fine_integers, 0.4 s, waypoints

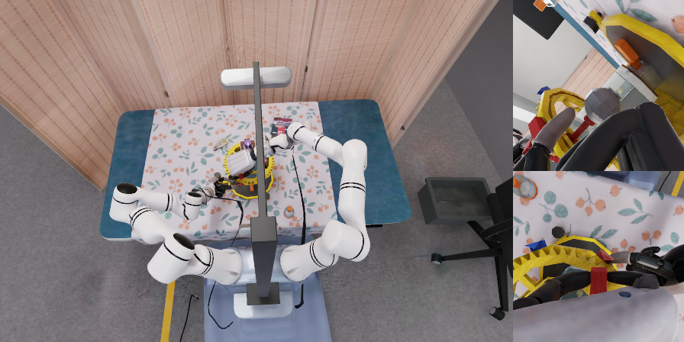R 357 58 203, -15 -3 -99, -23 97 0, 17, tips -7 100 115, -21 115 146, -26 82 95, -39 82 75, -57 86 66. L 372 94 110, 34 -93 -12, 68 33 -66, 53, tips 19 87 124, 37 138 142, 39 81 90, 54 82 79, 65 87 60. Camera -183 14 1245, 48 -2 -88, -6 -100 -2
35747,5799,20346,3420,-29690,265,1672,-689,9954,11520,-2139,11451,14638,-2647,8212,9484,-3937,8233,7530,-5651,8632,6628,37171,9431,10986,4687,18587,-14004,5278,1889,8745,12383,3683,13796,14171,3893,8141,8990,5421,8223,7862,6507,8712,6029

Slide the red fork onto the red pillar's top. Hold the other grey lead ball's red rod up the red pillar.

35773,5788,20345,3429,-29700,266,3292,-695,9939,11554,-2145,11600,14692,-2647,8212,9483,-3937,8233,7530,-5651,8632,6628,37046,9425,10905,4698,18612,-14019,5889,1867,8796,12325,3684,13786,14171,3892,8141,8987,5416,8222,7853,6506,8712,6027
